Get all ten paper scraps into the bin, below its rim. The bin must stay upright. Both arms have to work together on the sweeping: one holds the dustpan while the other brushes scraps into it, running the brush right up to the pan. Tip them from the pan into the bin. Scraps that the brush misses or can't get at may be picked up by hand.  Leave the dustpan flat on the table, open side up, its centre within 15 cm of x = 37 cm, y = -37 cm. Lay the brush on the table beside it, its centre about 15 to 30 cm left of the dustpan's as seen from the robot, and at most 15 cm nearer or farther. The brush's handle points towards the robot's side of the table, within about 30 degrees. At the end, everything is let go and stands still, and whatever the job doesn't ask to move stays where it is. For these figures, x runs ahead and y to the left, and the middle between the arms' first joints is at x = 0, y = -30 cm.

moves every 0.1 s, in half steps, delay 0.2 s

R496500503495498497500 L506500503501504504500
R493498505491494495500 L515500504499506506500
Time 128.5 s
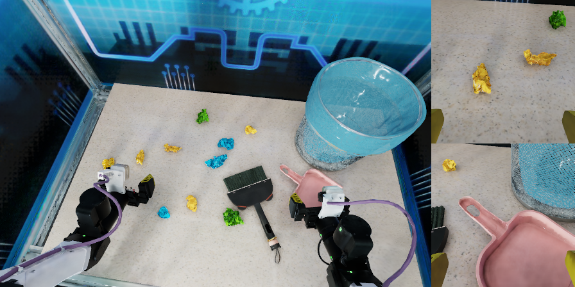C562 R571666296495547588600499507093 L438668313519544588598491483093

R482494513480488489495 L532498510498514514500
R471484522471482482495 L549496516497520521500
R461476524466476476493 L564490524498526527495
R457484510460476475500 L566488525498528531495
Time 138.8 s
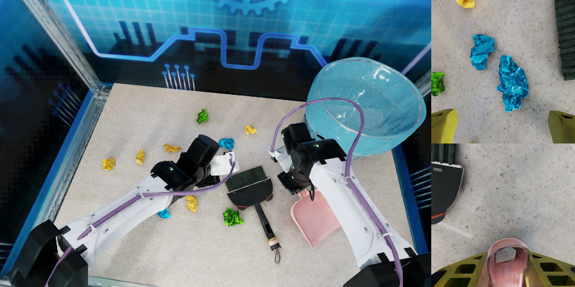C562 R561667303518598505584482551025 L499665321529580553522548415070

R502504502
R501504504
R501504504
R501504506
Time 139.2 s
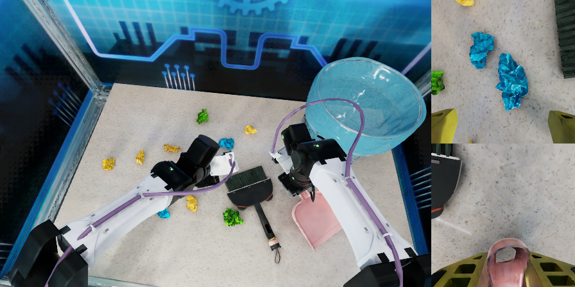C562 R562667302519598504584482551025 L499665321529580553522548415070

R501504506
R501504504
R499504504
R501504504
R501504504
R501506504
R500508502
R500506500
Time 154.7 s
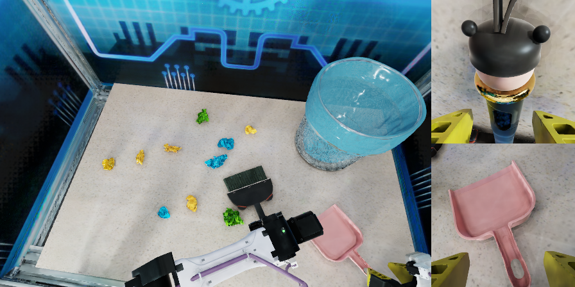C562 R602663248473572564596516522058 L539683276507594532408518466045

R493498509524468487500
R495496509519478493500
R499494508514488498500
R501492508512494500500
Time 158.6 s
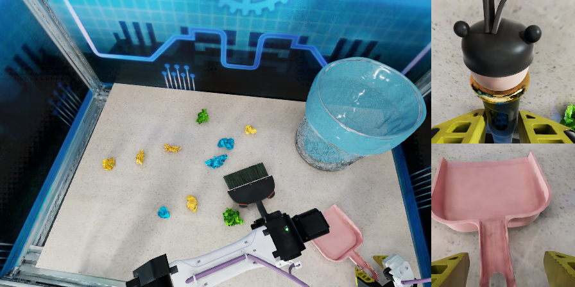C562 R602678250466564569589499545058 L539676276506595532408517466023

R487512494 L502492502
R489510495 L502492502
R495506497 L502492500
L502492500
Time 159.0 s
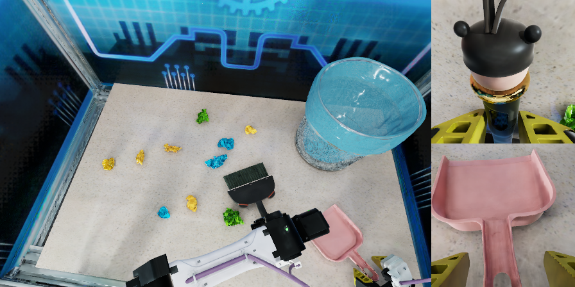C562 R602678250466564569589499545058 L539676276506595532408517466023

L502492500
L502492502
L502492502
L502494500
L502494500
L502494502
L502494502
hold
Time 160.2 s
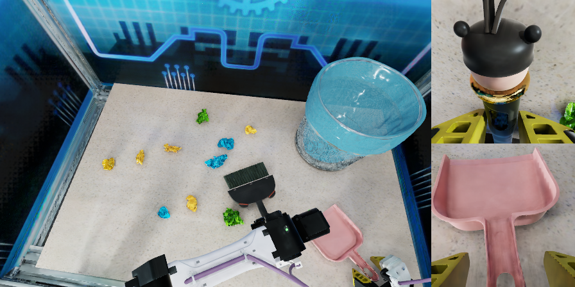C562 R601679250466564569589500545058 L539675276507594532408518466023

R500500498498500500462
R500500498498500500475
R500500498498500500476
R500500498498500500476
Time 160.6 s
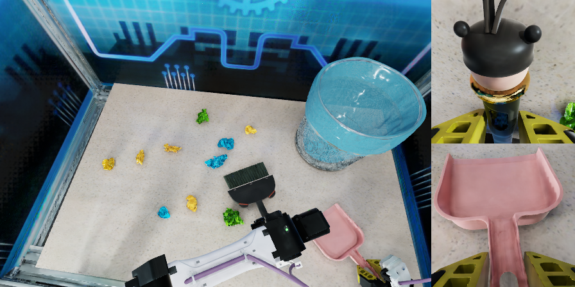C562 R601679250466564569589500545025 L539675276507594532408518466023

R500492498500500502490 L500498500
R498484498505500503490 L500498502498500500490
R488476500506498503490 L495482509492502497490
R480468501509498505490 L490468514485506494490
R466466505508496503490 L476458517475508491490
R456464506508496501490 L467444523470510488490
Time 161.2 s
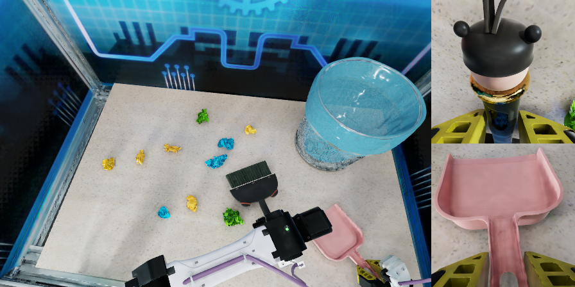C562 R600679249465564568589501545025 L541672277510594532408521466023

R443468508508494503490 L466428519465510483490
R436472507507494507490 L471420508463512477490
R434476507507494509490 L477424491456512474490
R434478507507492509490 L475432479452510472490
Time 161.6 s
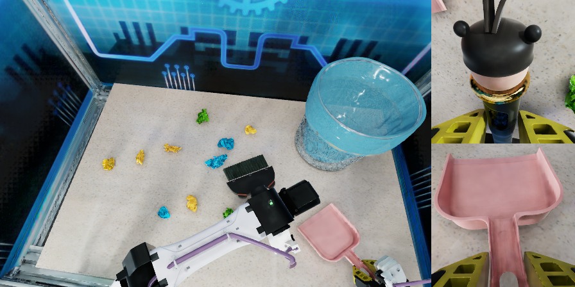C562 R595676249465564568588497547025 L537664283519596520410525464023

R437482509507492509490 L474442473450508471490
R439484510507492509490 L472446470447506469490
R443488510509492507490 L470448470447504467490
R447490513510492503490 L468454470445502467490
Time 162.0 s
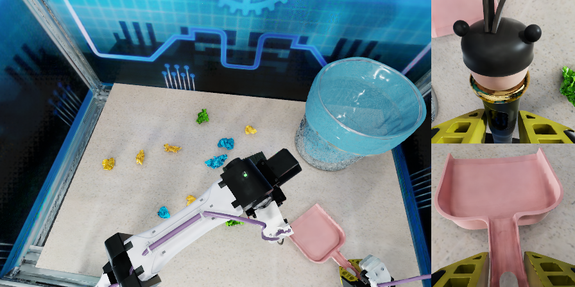C562 R586675249460564566585499552025 L534652285534594502414532459023

R452490515512492500490 L468460476445502465490
R454488514514492498490 L471460482446502463490
R450484507516490498490 L477458493448500461490
R448482501516490500490 L486452502450498458490
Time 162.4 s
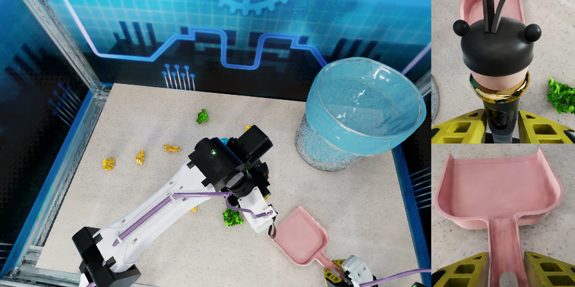C562 R576676249455564563582502557025 L527643285549586483421535449023

R443480494516488502490 L495452507448496459490
R440478488515488506490 L497454508446494463490
R440480488513484508490 L493458507443490469490
R440482486510482513490 L489466506436486474490
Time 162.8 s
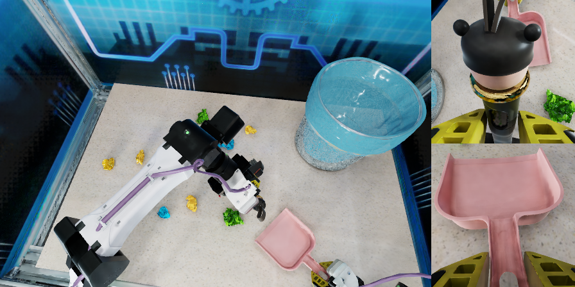C562 R567676247452562562578497563025 L523636289564571470430537438023

R445488493504480516490 L471486498429484485490
R452492503502480514490 L457494494426482492490
R462494515500482512490 L447500483429482498490
R473496526501486508490 L446494475437484500490
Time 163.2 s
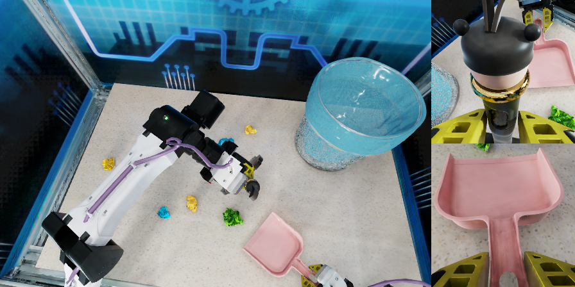C562 R559675245446561559572496570025 L519627292575556465441534427023

R485494534506490503490 L453476468449488497490
R497488537512494498490 L472468470463492493490
R501490540511496492490 L476480469467494492490
R503492540509496491490 L478496471467494496490
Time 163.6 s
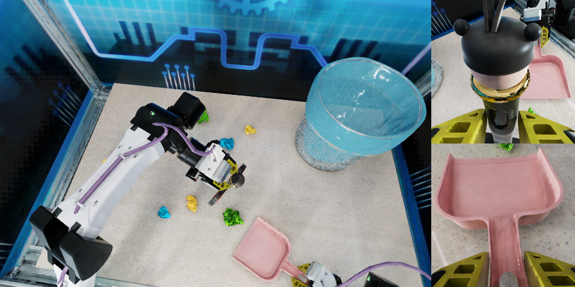C562 R553678244438561549565506576025 L511628293577550461447516417023

R502492542509496489490 L477504477467494496490
R507490539509500489490 L482502484471494496490
R511490535506502487490 L490504487475496493490
R512494529504504487490 L496506486479498493490
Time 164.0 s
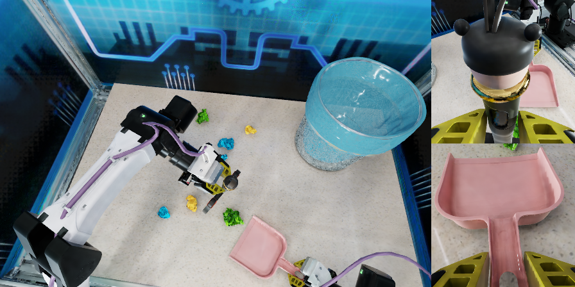C562 R552679246437562546562506578025 L508627290578547459449510414023

R511496525502504488490 L500510486481498493490
R511498521502506488490 L501508490483498492490
R513496518503506490490 L503504490485498492490
R514498516501506490490 L503498492486498490490
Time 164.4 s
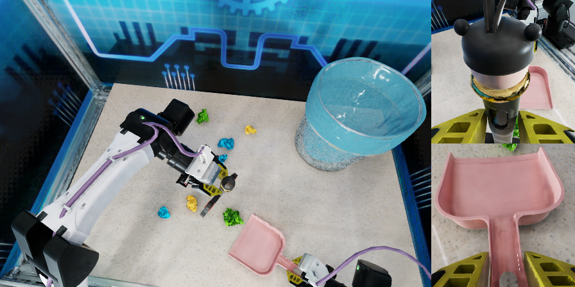C562 R551679248438564545561504579025 L507630289578547459450506413023

R514498516501506492490 L503496492485500490490
R514498516501506492490 L503496492485500492490
R512496513501504494490 L503494492485500492490
R507498509 L503494492485500492490
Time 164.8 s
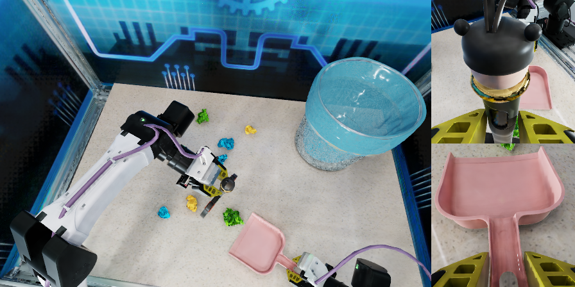C562 R552679249439565545562503579025 L507630289579546459451507413023

R503496508 L503496492485500492490
R501496504 L501498492485500494490
R501498504 L499500494487500496490
L497506494490498499490
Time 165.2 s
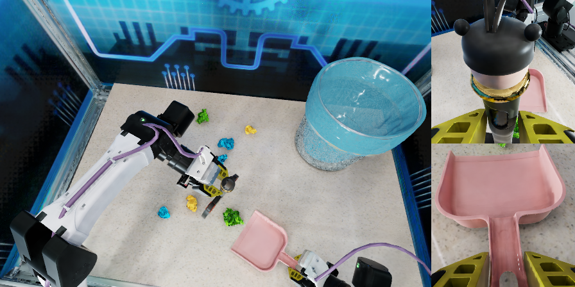C562 R553679250441567546563502577025 L507629289580544458451507413023

L497510496492498501490
L497510496494500503490
hold
hold
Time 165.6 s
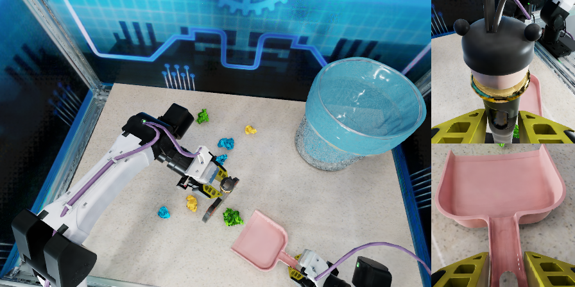C562 R553679250442567546563502577025 L507630288580541456451503413023

hold
hold
hold
hold
hold
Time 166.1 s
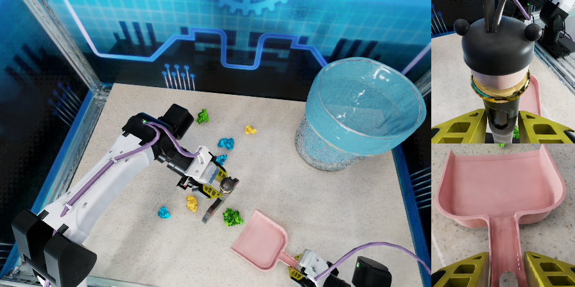C562 R553679250442567546563502577025 L507630288580540456451502413023

hold
L500504502
L500504502
R498496500500504498490 L501516504
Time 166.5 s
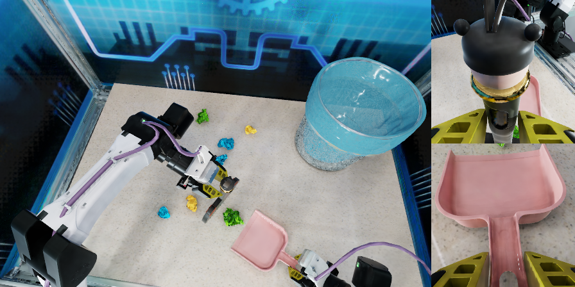C562 R553679250442567546563502577025 L507629288580540456451503413023

R496496501497506496490 L501528504
R498496500495508497490 L499554504
R498498500494510497490 L497578506
R500500498494508499490 L511578507499498496490
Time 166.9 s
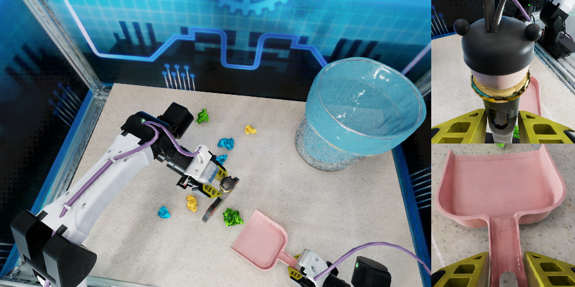C562 R553678250443567547564501577025 L507630288580540456451503413023

R502500498496506499490 L527562508505496491490
R504500497498506498490 L554536495504494485490
L574508480501494480490
L584498462502496484490
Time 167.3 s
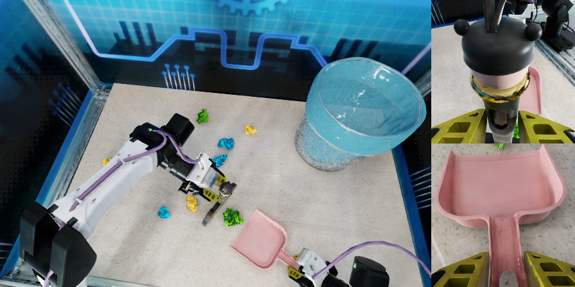C562 R552678251444568547565502576025 L507640288581538456453500412023

R497504494 L585494458502496486490
R497504492 L575492459501496490490
R497504494 L567492461499496492490
R497504494 L557492460
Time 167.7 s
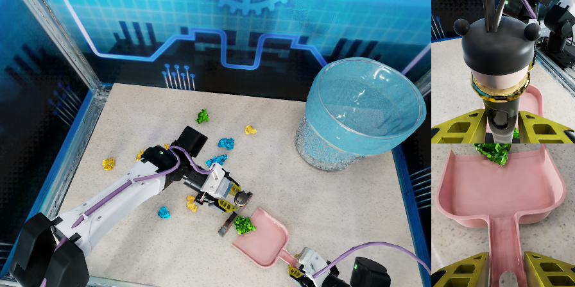C562 R553678251446569548567501574025 L517641281584530455453500412023

R497504494 L551492457502496498490
R497504494 L545492460
R497504494 L543490458504498501490
R497504496 L530482468
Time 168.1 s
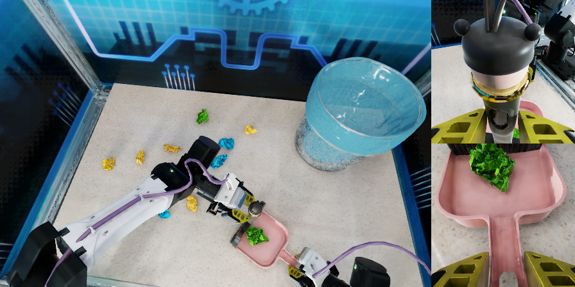C562 R553678251446569548568502574025 L525641276585527455453499412023

R497504496 L517478479
R497504496 L505462495504496501490
R497504496 L500448500506494501490
R499504496 L500440502506494499490
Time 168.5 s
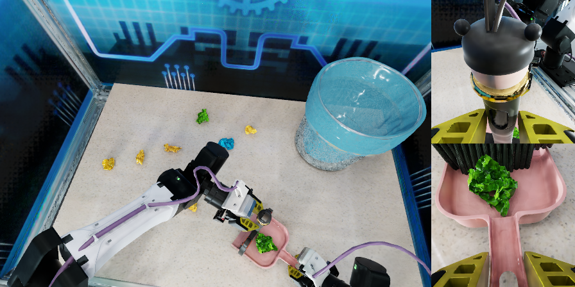C562 R553678251446569548568502574025 L528640271584527452451498413023

L498440502508494499490
L498446500508496499490
L498454500508496499490
L498456502510496497490
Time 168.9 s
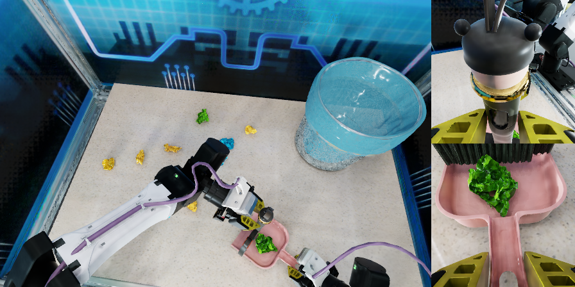C562 R553678251445569548567502574025 L528635271583528452451496413023

L496454503511496494490
L497448505513496494490
L497444506515496492490
L497446506515496492490
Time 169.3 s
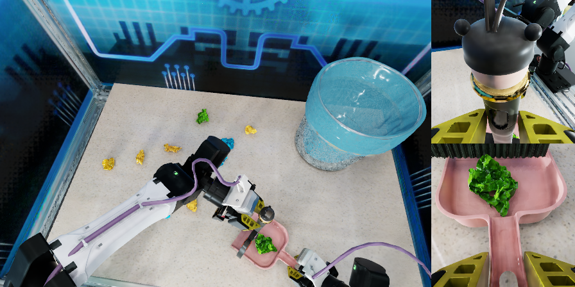C562 R553678250445569548567502574025 L528633271583528451451492413023

L499454504515496492490
L498462502515496492490
L501464504515496492490
L501464504515496492490
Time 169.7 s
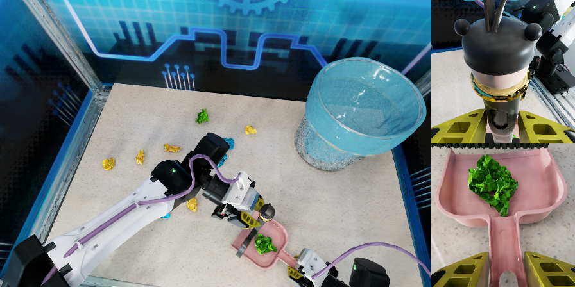C562 R553678250445569548567502575025 L527631272583529452452492413023

L501464504515496492490
L501468504515496492490
L503480506511498494490
L505494507508498497490
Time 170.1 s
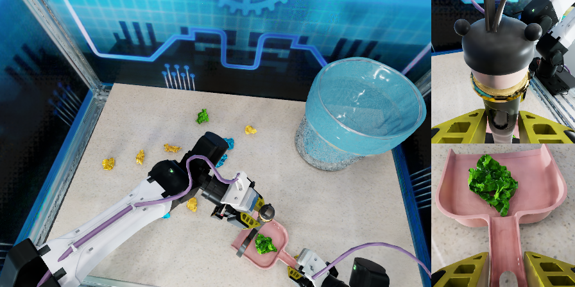C562 R553678250445569548567501575025 L527628271583528453452495412023

L505504507
L505508505
L505506503
L502506502
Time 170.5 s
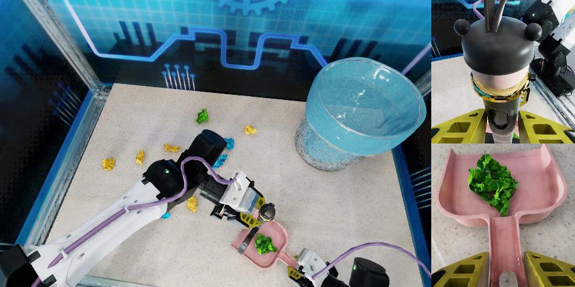C562 R553678250445569547567502575025 L527625272584529455453499412023

L502506502
L502508500
L502508500
L502506500
L502506500
L500506500
L500506500
L502508500
R500500500503500506490 L495498505
R502502500506500511490 L489492510
R500500500515498520490 L475478522498498502490
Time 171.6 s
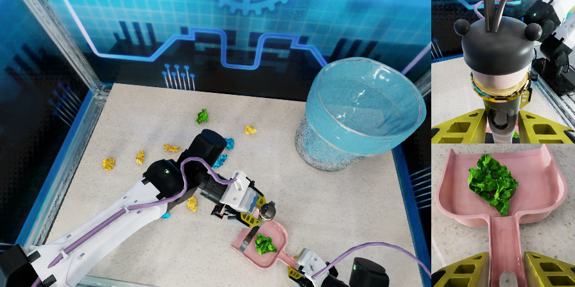C562 R553678250445569547567502575025 L527625272585529455453501412023

R499494506524496527490 L458468532496494503490
R489484512524494527490 L449476539493484507490
R482476515521490521490 L449488537489480510490
R478470517520490515490 L453492527487478510490
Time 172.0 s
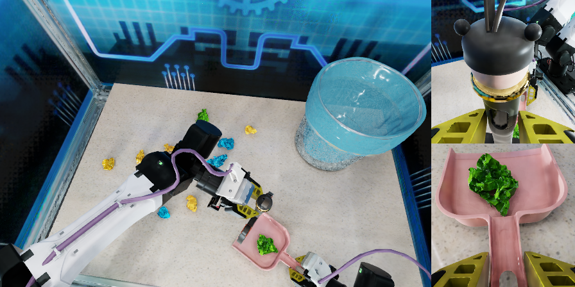C562 R554680249440562551567505574025 L525621277586529459456504410023

R482472515516492512490 L465490509489484510490
R480468517515492510490 L468488502491484507490
R481466521515492510490 L470484504493482505490
R481464521515492510490 L469486506495482505490
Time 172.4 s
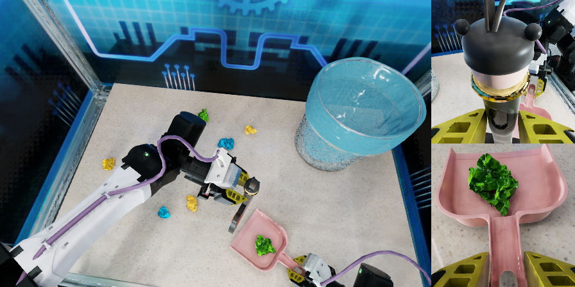C562 R552680249435557551565507575025 L520622284589531466464501407023

R483464523515494508490 L471484512497482505490
R485464522515494508490 L475484511498482502490
R485462524515494508490 L477486507498484502490
R487462526515496508490 L477486507498484502490
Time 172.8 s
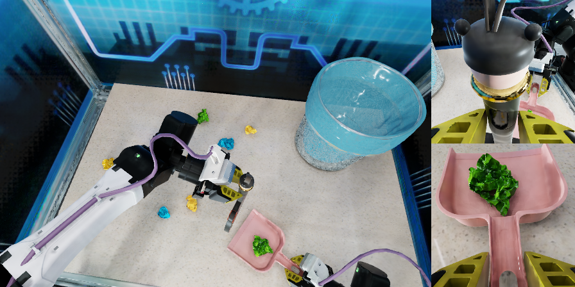C562 R550679249433556549563508577025 L517622286590532472471498404023

R487460526517496508490 L479484509498484502490
R492462527517496506490 L480484505498488500490
R493462525517496506490 L484484498498490500490
R493464525517496506490 L487484494500494500490
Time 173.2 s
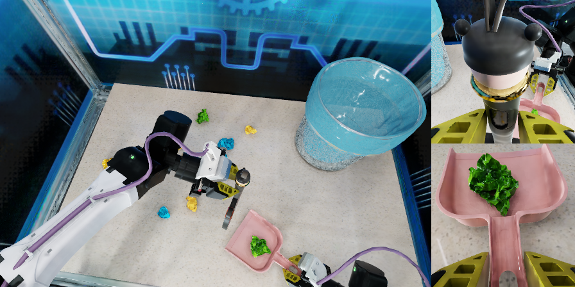C562 R549679249432556548562509578025 L515622288591534477476497403023

R493464525517496506490 L489484491
R493464525517496506490 L489484491
R495466523515498506490 L489484491
R499472520513498504490 L491486493
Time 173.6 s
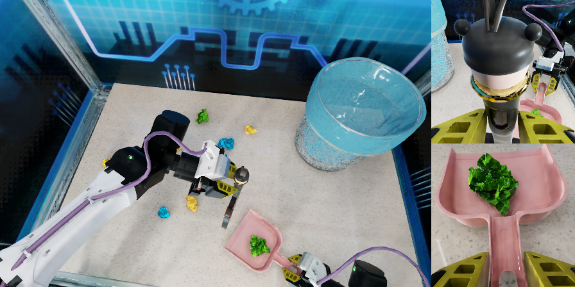C562 R548678250432555548562508578025 L514622289592534478478497403023

R500480514508498501490 L494490497
R501490508
L498506502
L500506502
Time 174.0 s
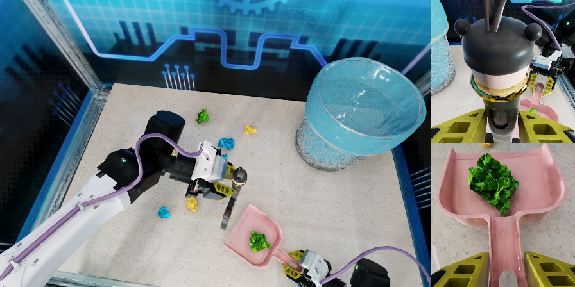C562 R548674253430550551561505579025 L513619288592533479479498402023

R500504498 L500504500
R500504498
R500504498
hold
R502504498
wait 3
R488498502498498500490 L483502523498484502490
R475494507498496498490 L464502543499466504490
R463492513497496496490 L447500558499452504490
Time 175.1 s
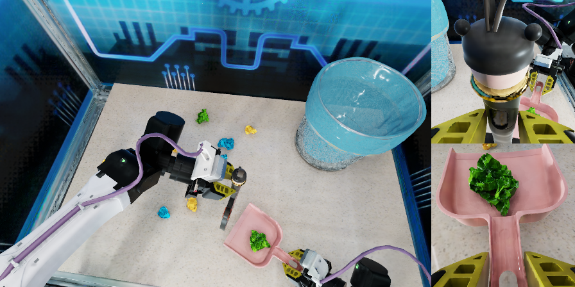C562 R547674253430550551560505580025 L513620288592534480480497402023

R465490525499502492490 L444488564501446504490
R468486535503508490490 L448480566504446501490
R469484543505512489490 L451484567504444501490
R470482545507518493490 L447490570503442504490
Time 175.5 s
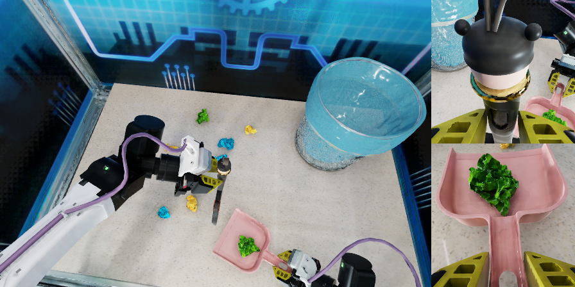C562 R539674251426553542553508584025 L504622295593537500502494400023

R468480547507520495490 L443492572503440504490
R466478547508522499490 L441488573503440504490
R464476549508524501490 L437486573505440503490
R463472552510524503490 L433484574504440501490
